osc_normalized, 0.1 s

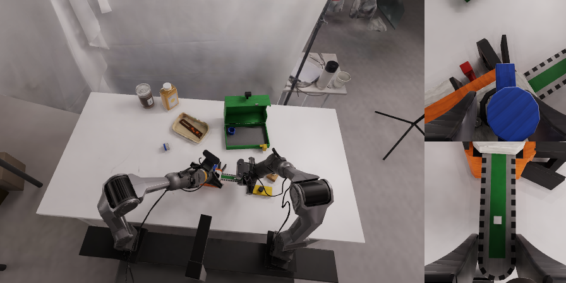R 258 -140 55, 5 49 -87, 100 -8 1, 32. L 269 -15 82, 47 -34 -82, -58 -81 0, 37. Camera -150 -30 1059, 51 2 -86, 6 -100 1

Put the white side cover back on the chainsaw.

[0.000, 0.000, 0.000, 0.000, 0.000, 0.000, 1.00, -0.001, -0.003, 0.000, 0.000, -0.008, -0.003, -0.09]
